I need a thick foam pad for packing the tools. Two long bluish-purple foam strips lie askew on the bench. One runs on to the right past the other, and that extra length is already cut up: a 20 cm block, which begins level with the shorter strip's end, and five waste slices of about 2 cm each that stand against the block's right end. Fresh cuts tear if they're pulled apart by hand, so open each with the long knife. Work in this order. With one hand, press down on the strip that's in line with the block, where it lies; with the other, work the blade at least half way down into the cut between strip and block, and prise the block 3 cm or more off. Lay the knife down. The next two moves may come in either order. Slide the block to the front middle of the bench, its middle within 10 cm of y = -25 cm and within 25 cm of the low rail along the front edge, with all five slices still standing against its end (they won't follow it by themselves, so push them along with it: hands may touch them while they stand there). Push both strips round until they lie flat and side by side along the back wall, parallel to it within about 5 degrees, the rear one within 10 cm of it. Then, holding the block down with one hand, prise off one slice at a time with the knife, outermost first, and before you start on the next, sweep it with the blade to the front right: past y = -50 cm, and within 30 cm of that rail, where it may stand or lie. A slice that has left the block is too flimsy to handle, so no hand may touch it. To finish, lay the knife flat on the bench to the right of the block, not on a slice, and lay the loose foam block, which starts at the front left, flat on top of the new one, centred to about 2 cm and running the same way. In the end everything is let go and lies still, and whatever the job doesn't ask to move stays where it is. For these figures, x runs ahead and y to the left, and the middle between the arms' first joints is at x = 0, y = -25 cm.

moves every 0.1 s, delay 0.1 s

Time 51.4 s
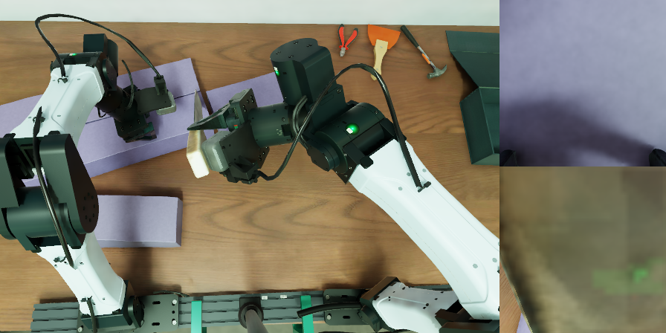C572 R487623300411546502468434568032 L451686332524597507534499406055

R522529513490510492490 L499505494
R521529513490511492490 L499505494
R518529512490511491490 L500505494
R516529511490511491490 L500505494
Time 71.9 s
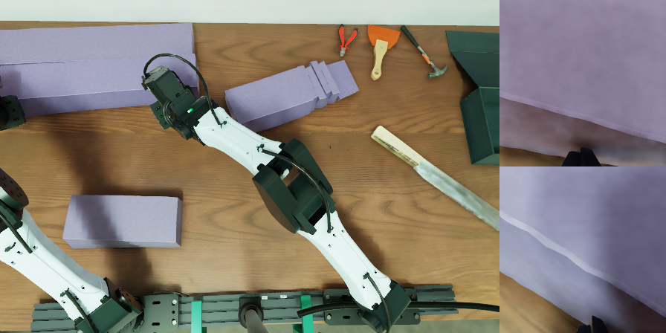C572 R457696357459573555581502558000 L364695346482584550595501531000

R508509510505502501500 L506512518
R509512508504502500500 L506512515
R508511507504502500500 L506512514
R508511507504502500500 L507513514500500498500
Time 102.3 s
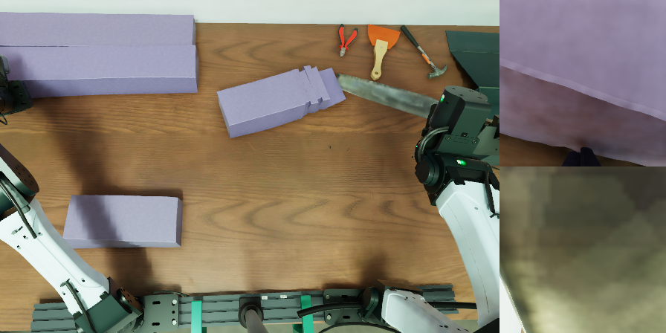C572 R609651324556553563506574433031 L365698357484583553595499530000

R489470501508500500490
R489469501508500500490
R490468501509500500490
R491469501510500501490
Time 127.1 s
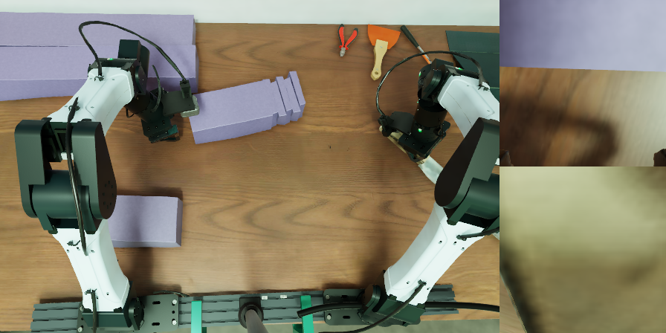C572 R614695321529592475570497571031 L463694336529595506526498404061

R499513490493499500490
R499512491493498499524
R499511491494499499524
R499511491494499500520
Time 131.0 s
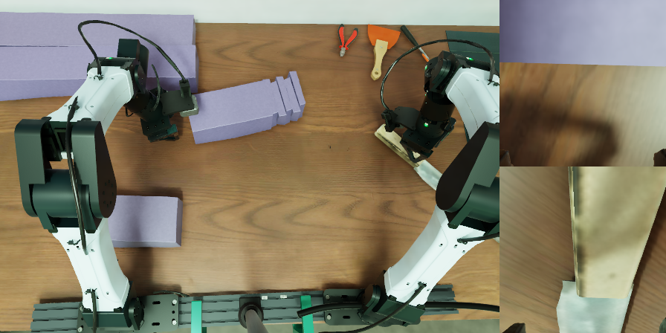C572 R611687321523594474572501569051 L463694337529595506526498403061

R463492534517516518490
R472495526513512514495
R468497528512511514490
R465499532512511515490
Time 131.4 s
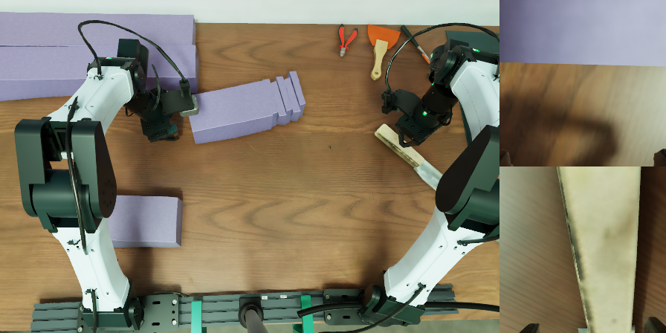C572 R603685327507599485580503560038 L463694337529595506526498403061

R468499531512511513495
R466502531511511514490
R464506531510512515490
R465506529509511514495
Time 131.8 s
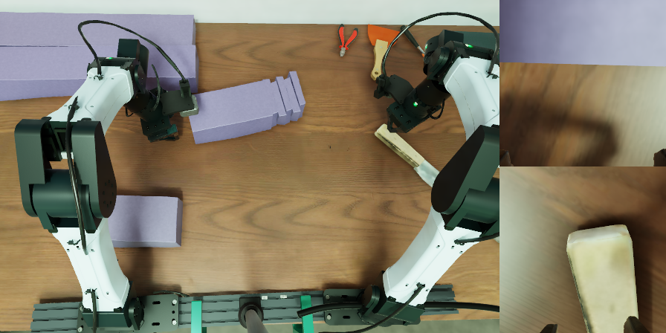C572 R595684336497600498584504554024 L463694337529595506526498403061

R462509529508511515489
R460512529508511516490
R462514525506510516495
R460519520504511517494
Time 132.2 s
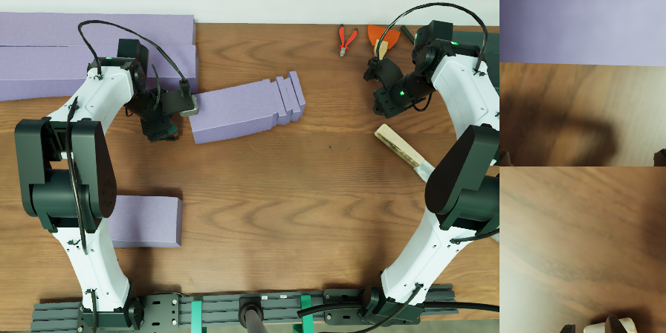C572 R586683347487598514588505547012 L463694337529595506526498403061

R458524518504511518494
R461526513501510517500
R458526510501510518496
R456527512503511518500
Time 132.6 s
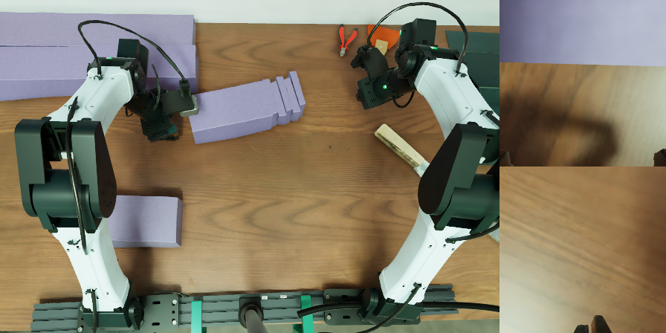C572 R576684356477593528591510541001 L463694337529595506526498403061

R462526505500510517500
R462524500499510517500
R466520500501510516500
R467519498500509515500
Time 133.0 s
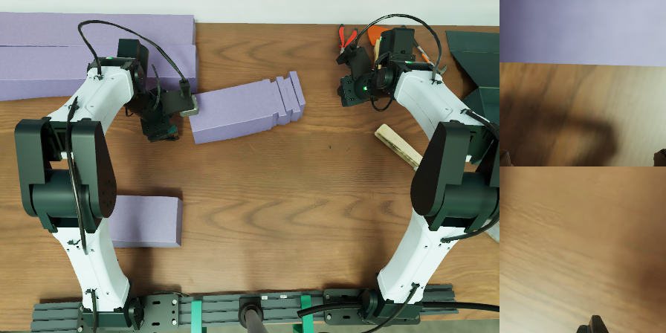C572 R565689361469587539592517535000 L463694337529595506526498403061

R473513495499507512500
R477508496500506511500
R480507495500505510500
R481504494501505510500
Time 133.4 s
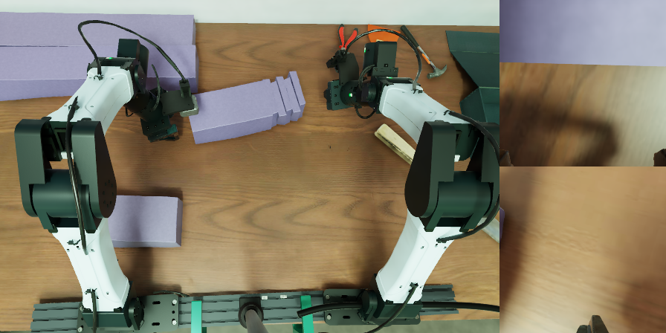C572 R559693362465582544592524529000 L463694337529595506526498403061

R482502494501504509500
R483500494501503509500
R484499495501503508500
R485499495501503508500
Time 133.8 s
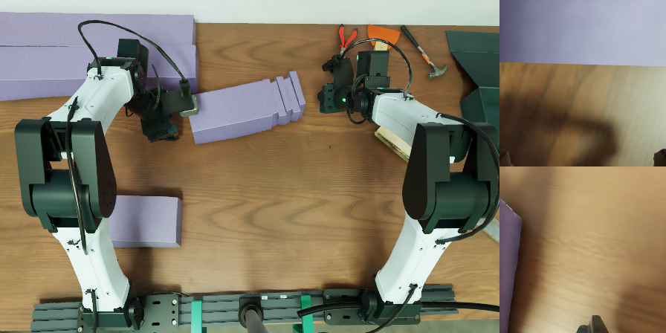C572 R555694361462579548592528527000 L463694337529595506526498403061

R485500495501503507500
R488499495500502506500
R491499495499501505500
R494498497500500504500
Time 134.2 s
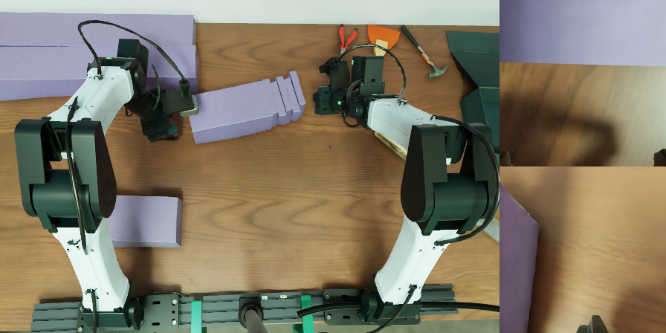C572 R552695361461577550592531525000 L463694337529595506526498403061

R494497497500500504500
R494498497500500504500
R494498496500500504500
R495498497
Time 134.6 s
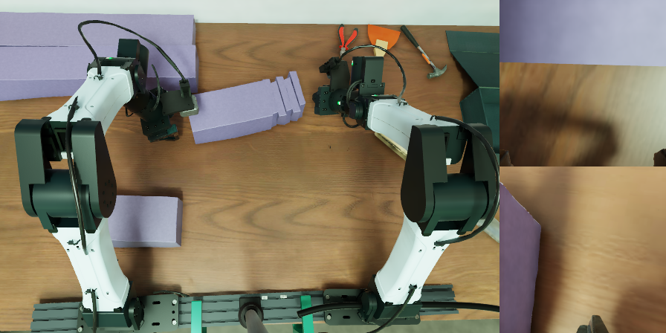C572 R552695361460576551592532524000 L463694337529595506526498403061

R496498498
R497499499
hold
hold
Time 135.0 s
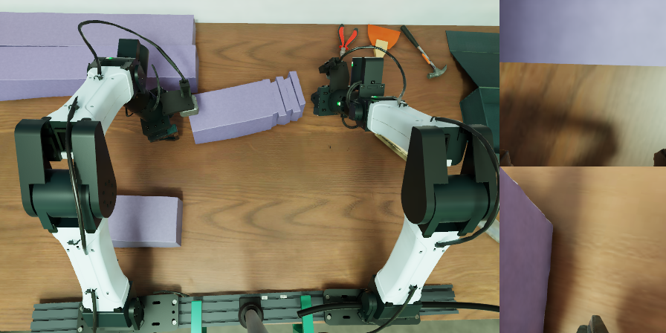C572 R551694360458575551591534524000 L463694337529595506526498403061

hold
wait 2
R490500497 L511500502
R480500494 L521500505
R473500492 L530500507
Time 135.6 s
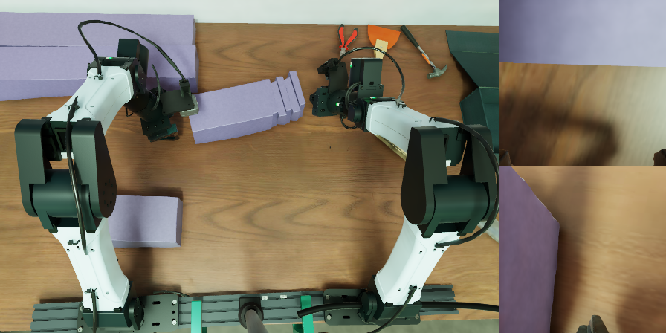C572 R549694359457575551590535525000 L463694337529595506526498404061

R473501492 L536500507
R487502496499503498500 L525500504
R498502499499504498500 L512500502
R504502493499503499500 L510500495
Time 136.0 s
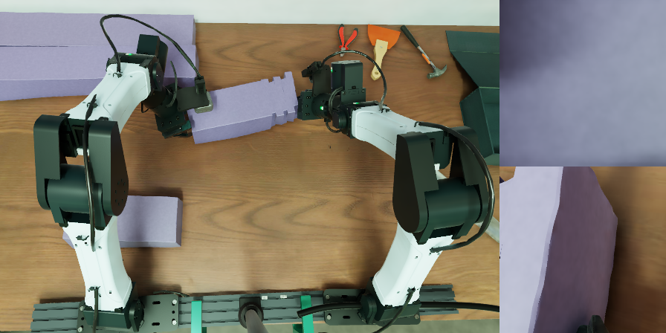C572 R541694357457575550590534526000 L470694339529596505526498403061

R505502486 L512500489
R508502479499502499500 L515500482500501499500
R509502477 L518499474
R512502472499503499500 L521492471501503499500
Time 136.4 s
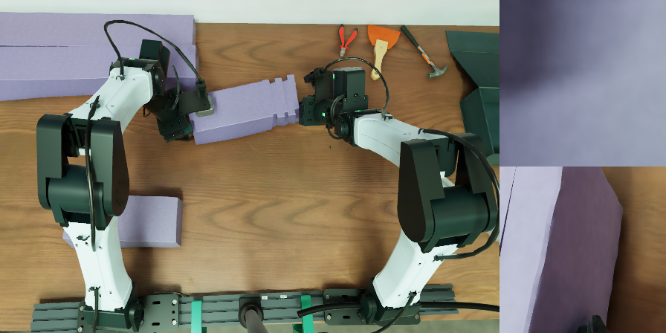C572 R542694352458575551591534524000 L471697336528596504527496404061

R514503469499503500500 L522486470503504499500
R517503465499504500500 L523486467503504498500
R518503463499504500500 L524487464503504498500
R514502472499503500500 L519489471502503498500
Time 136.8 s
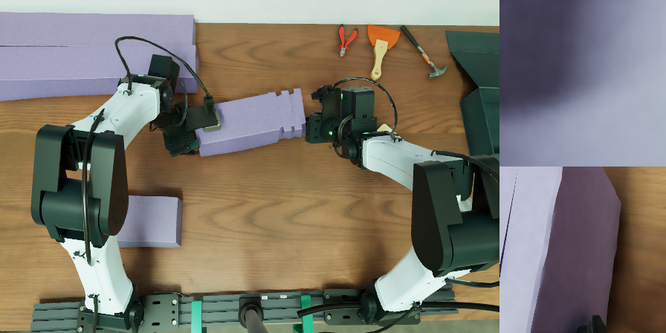C572 R546693341460575553592533522000 L476697327527596503524496403061

R513502473499503500500 L520490471502503498500
R514502470499503500500 L520491469502503498500
R514502468499503500500 L520491467502504498500
R514502467 L521490466502504498500
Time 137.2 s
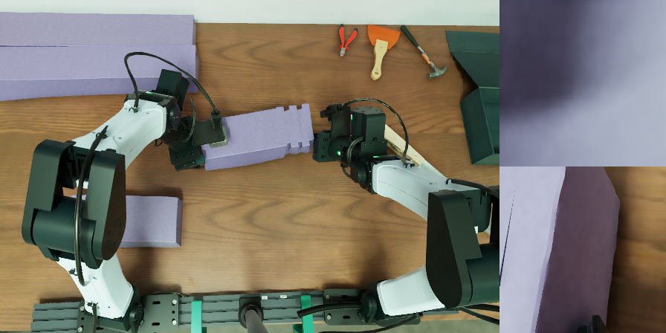C572 R550693330462575554593533519000 L480697318527596502522496402061

R515503465499503501500 L521491464502504498500
R514503466 L521492465502504497500
R514502465499502501500 L521492464502503497500
R514502463 L520493463502503497500
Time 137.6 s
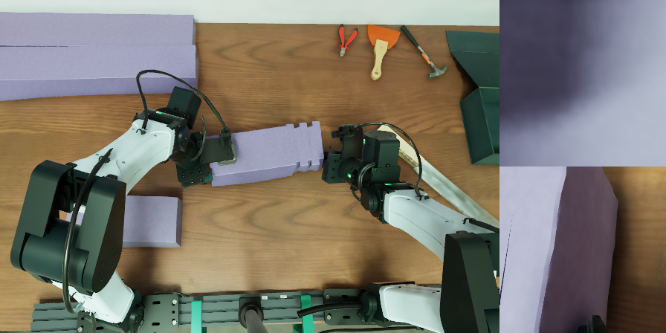C572 R556693318465575556593533515000 L484696308527596502518497402061

R512503466499501501500 L518493465501503498500
R511504465 L518494465501503498500
R512504462498500500500 L518495464502503498500
R508504470 L515495470502502498500
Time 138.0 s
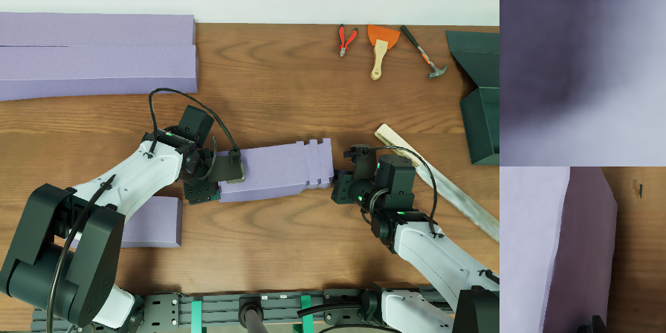C572 R561692306467575558594533511000 L489695298527596501515497401061

R507504473 L514495472501502498500
R508504470498498501500 L514495471501502498500
R508505468498499501500 L514496469501502498500
R507503472 L513495471502502498500
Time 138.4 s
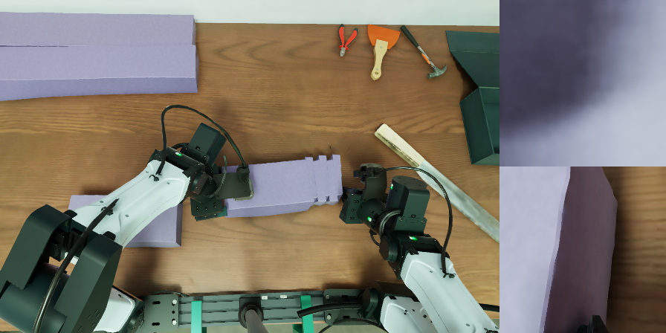C572 R565692296469575558594533508000 L493695290527596500512497401061

R505503476 L511496475502501498500
R504503477499497501500 L510497477
R502503485500496501500 L505497484
R500503492500496501500 L501497489
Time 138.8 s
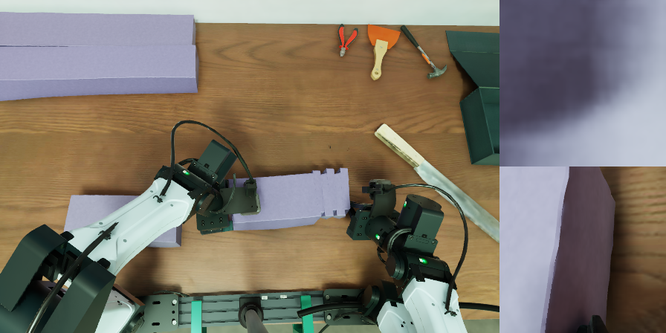C572 R568692289470575559594533506000 L497694283527596500510497401061

R503504496498496501500 L495497493
R507505496497497501500 L491498493
R513505497497497501500 L485498492
R517502500498497500500 L480498492
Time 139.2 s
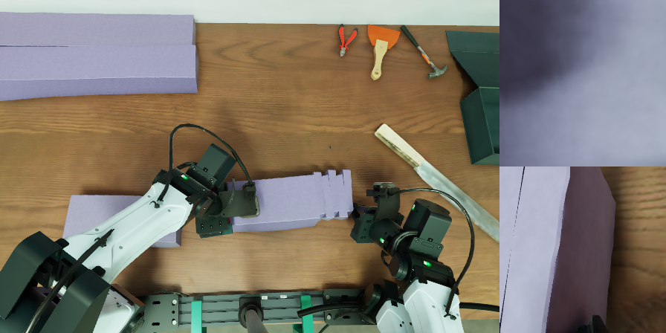C572 R570693287469574560594534507000 L495694282527596501512498401061

R525491506500491497500 L484485492501503498500
R531479512502485494500 L490472491500504498500
R524479514505485493500 L498474495502504497500
R524479518507481490514 L507466505505503495500
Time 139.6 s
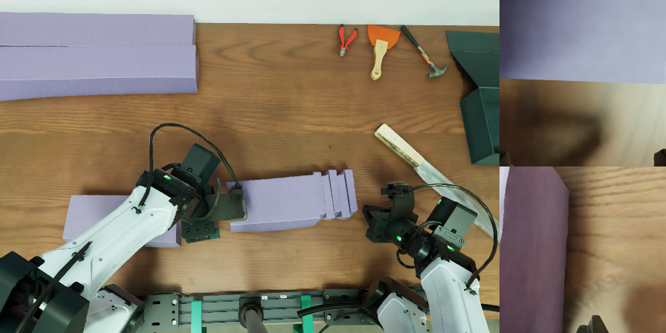C572 R578692287467577554593535507000 L489691279526597497512494401061

R527480518504479490508 L508462505505502496500
R525483518504483491500 L508468505505502496500
R527485520505482490517 L516470507505496498500
R529485520503481491520 L522473505502491501500
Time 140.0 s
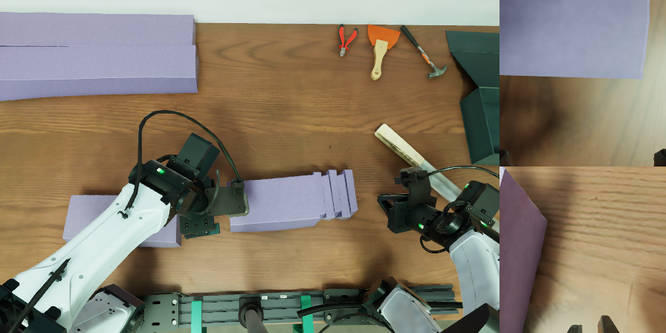C572 R585686292464579550593528523011 L490682280527596499512496401061

R528487519503484492510 L520477505502490501500
R532488522504483491522 L523487508502487502496
R534489521503482491522 L525497507500486505500
R531492519503484492510 L523499506500488504500
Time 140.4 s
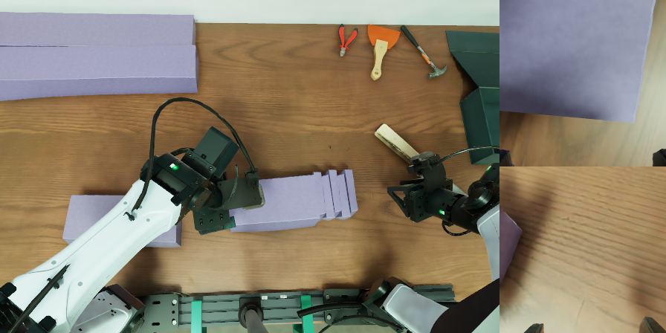C572 R592682298462580546590521538042 L498676282526597502519497402059

R535493520503483490522 L524501509500487504492
R537496519501482490522 L527502511501488503492
R536498517501485491510 L525503509502490502496
R537501514501484491506 L524505509502490502500
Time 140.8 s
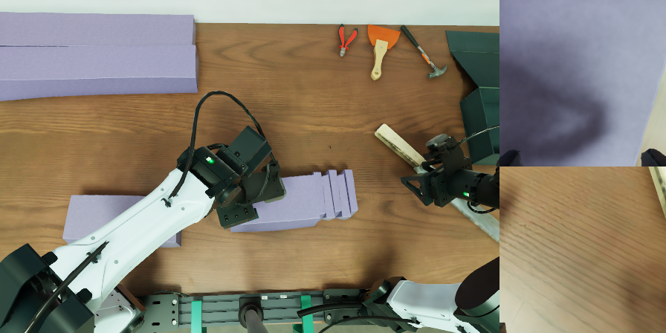C572 R602678305461582542584513552069 L506677284521598502529496404051

R537503511500484491506 L523504510502491502500
R538506511501485491500 L524504510502492502500
R528507506500489493500 L516502507502494501500
R523508502500490494500 L510499505503496500500
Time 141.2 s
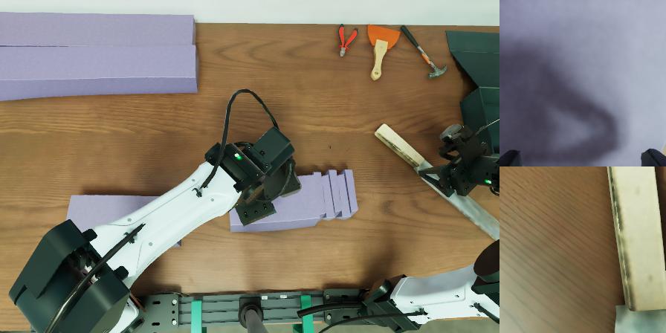C572 R611677310462584538577506564074 L513680287517598503536496407051

R522509501499491495500 L505497503503498499500
R524510501499492496500 L505496503503499499500
R522510500498493497500 L505496502503499499500
R519510499498494497500 L505496502503500499500
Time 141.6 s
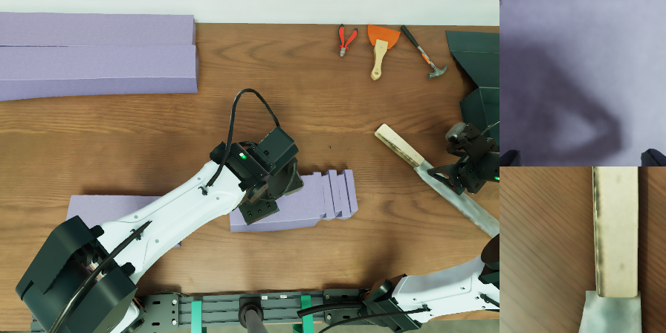C572 R616677311463586536572502570074 L514680287517598504539497408051

R518509500498494497500 L503497501
R517509499498495498500 L502497501
R517510499498495498500 L501498501
R516511498498496499500 L501498500
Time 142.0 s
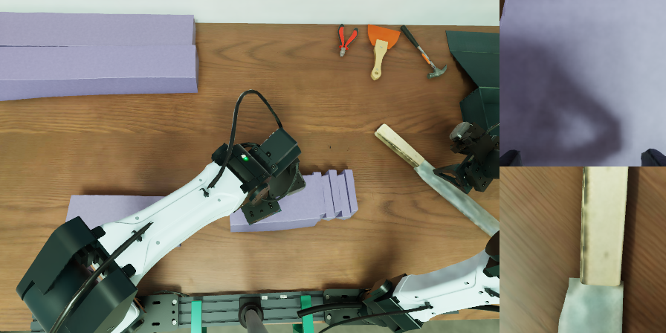C572 R619677312464587534568500573074 L515680288517598505539498408051

R513510498498497499500 L501498500
R510509498497498500500 L500498500
R509509498497499500500 L500498500
R509509498 L500498500
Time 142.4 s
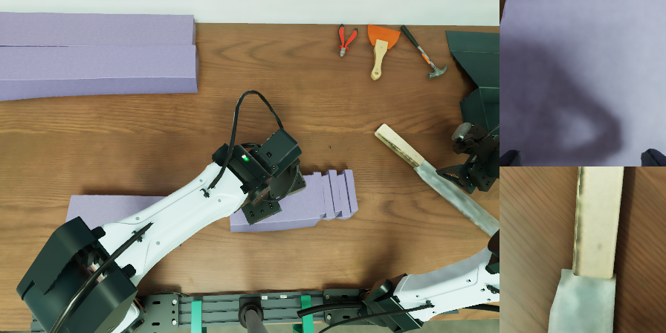C572 R621678312464587534566498575074 L515680288517598506539499408051

R508509498
R508509498
R506508497
R504504498
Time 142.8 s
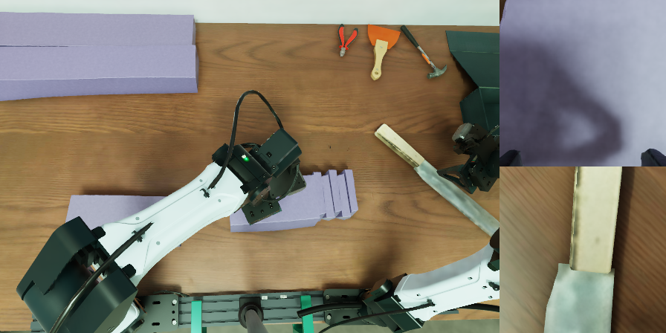C572 R622679312464587532566500575074 L515680288517598506539499408051

R502501499
hold
hold
hold
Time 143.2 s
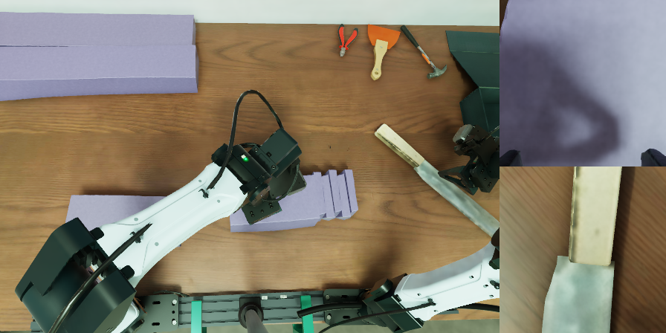C572 R623680311464588531566500575074 L515680288517598506539499408051

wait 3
R491509509 L500504501
R482517518 L501508502
R479519517 L500509501
R470527514496502505500 L497514500
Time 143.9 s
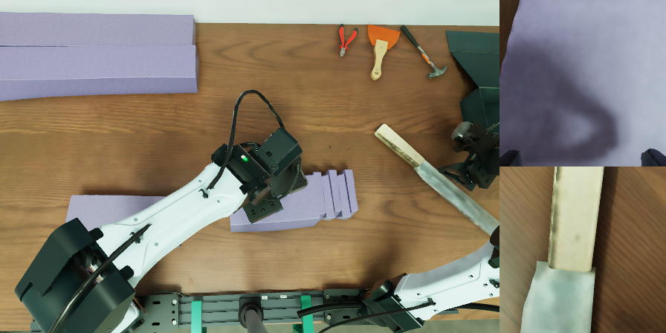C572 R622681315466588534565496576074 L516679289519598508538500408051

R473529512496504504500 L496517499498500503500
R473529510496504505500 L495520497497500503500
R478521504496503505500 L493520495496500504500
R483520501496503504500 L492523494495500505500
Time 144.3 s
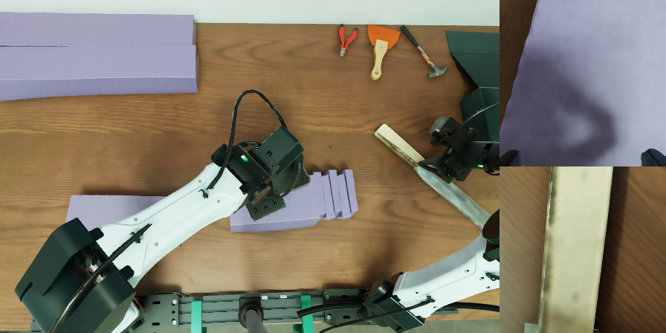C572 R616689320466588533565497576074 L518679290522597510539501408051

R487520500497503503500 L492523494495500505500
R485521500497503503500 L492524494495500506500
R485520498497502503500 L491525493495500506500
R486517498497502503500 L491524493495500506500
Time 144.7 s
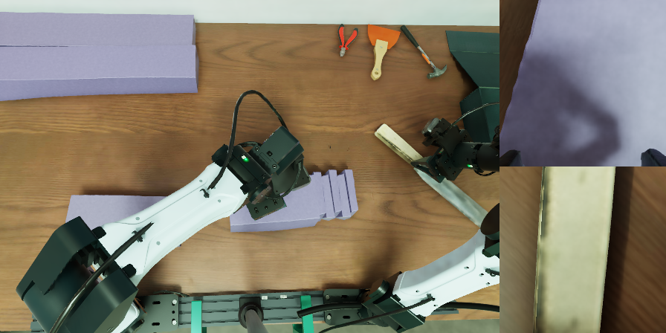C572 R615693322466588534567497574074 L518680291522597511539501408051

R487515498497501503500 L491523493495500505500
R487515498497501503500 L491523494495500505500
R487515498497501503500 L491524493495500506500
R487515498497501503500 L491524493495500506500
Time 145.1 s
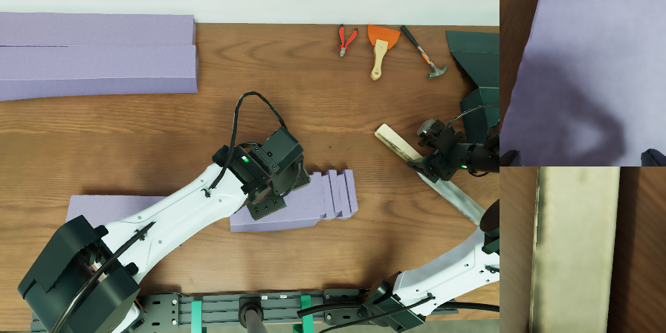C572 R614696322466588534568498574074 L518681291522597511539501408051

R488512497497501503500 L491523493495500506500
R488509496497501502500 L490522493495500506500
R489507496498501502500 L490521493495500506500
R489507496498500502500 L491521493495500505500
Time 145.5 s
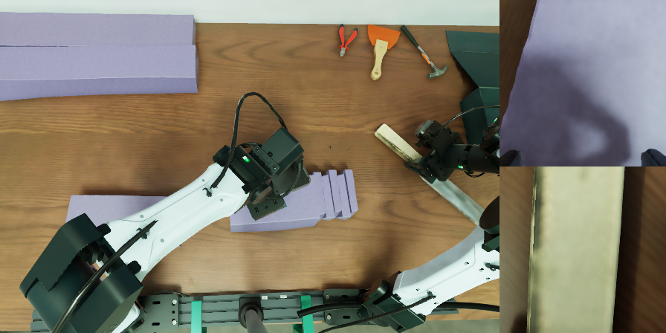C572 R614698323466588534568499573074 L518681291522597510539501408051

R490505497 L491521493495500505500
R490505497 L492517494496500505500
R492504498 L495509497498500503500
R495502499 L497505499
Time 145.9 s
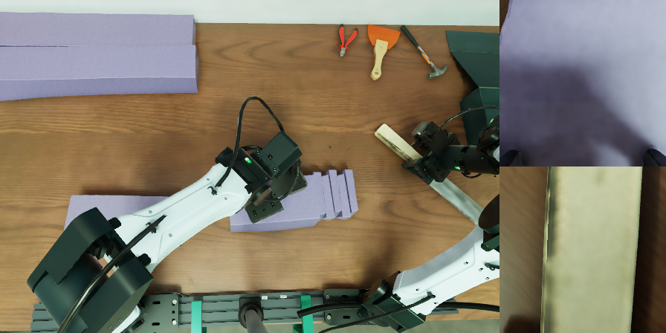C572 R612699322465588532568500573074 L517685289519598507538500408051

R498501500 L497504499
L497504499
L497504499
L497504499
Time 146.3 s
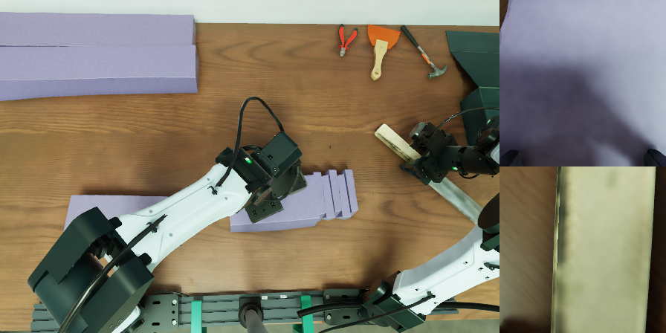C572 R611700322464588532568501573074 L517685289519598507538499408051

R500499500500500500460 L497503499
R500499500500500500460 L497503499
R500499500500500500460 L498503499
R500499500500500500464 L498503499
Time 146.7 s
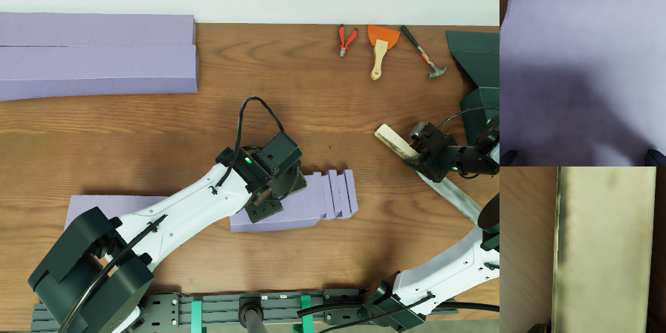C572 R611700322464588532568501573033 L517685289519598507538499408051

R500499500500500500469 L498503499
R500499500500500500469 L498503499
R500499500500500500469 L498503499
R500484500 L498504499
R500469500 L498506499
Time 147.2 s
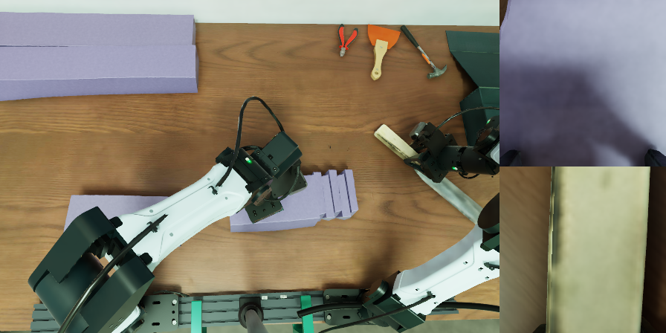C572 R611700322464588532568502573031 L517685289519598507538499408051

R494462513500501502490 L497506499
R493457532504502501490 L497506499
R490455544505502502490 L497506499
R492464534505503502490 L497506499
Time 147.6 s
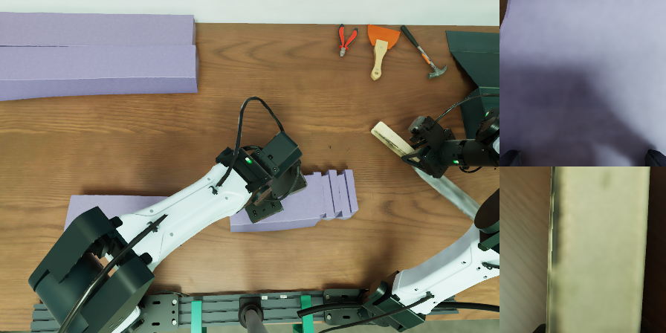C572 R607694323460588526568509573031 L517686289519598507538499408051

R488468530504505506490 L497506499
R482470527501507509490 L497505499
R476465532501508511490 L497505499
R482472527502506509490 L497505499
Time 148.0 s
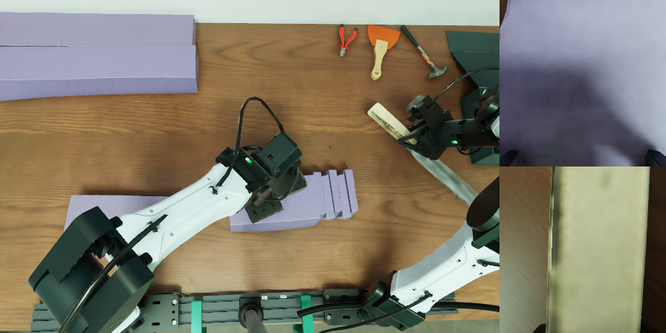C572 R601686331456586527570513570031 L517686289519598507538499408051

R480474524500508512490 L497505499
R477473523499510514490 L497505499
R473470525499511515490 L497506499
R468466526499511517490 L497505499
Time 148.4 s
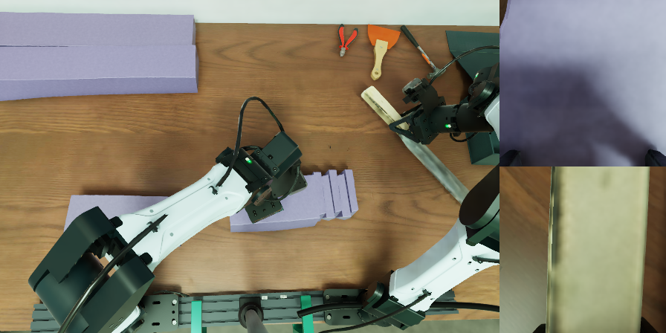C572 R594680337450582529573522565031 L517686289519598507538499408051

R468463525499513519490 L497506499
R474466522499511517490 L498505499
R473464521499512519490 L497505499
R472459525500513520490 L497505499
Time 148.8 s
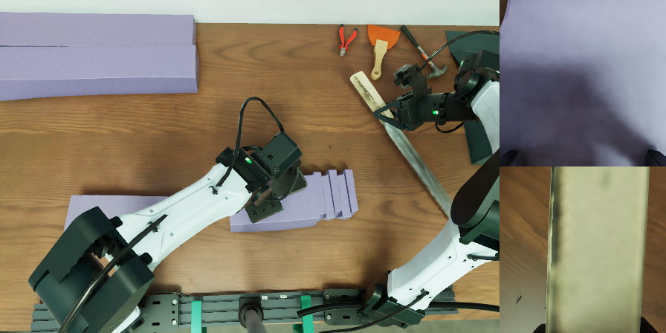C572 R584675341441575529575537555031 L517686289519598507538499408051

R478463520501510516490 L497506499
R476460519499510518490 L497505499
R475456522500511520490 L497505499
R471452526500512524490 L497505499
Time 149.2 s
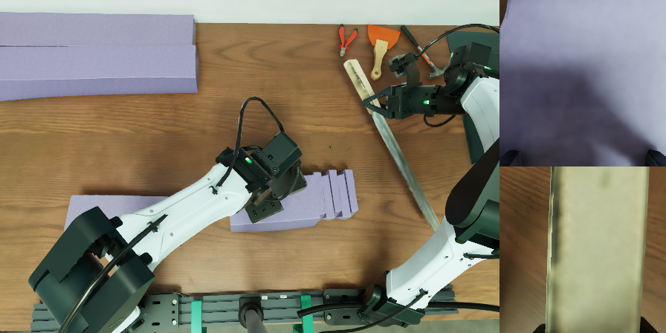C572 R576671346434567533574551545031 L517686289519598507538499408051

R468450524498512526490 L498505499
R469451521496510529490 L497505499
R470453518494509530490 L497505499
R471457517492507531490 L497505499
